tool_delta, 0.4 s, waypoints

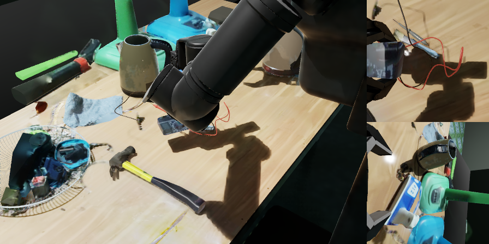R 157 581 1273, -73 61 30, 38 0 93, 107. L 19 684 912, 0 100 0, 43 0 -90, 70. Camera 766, 0 61 80, 100 -1 0

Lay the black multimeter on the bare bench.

R517409490528513462475 L499492445523547505459
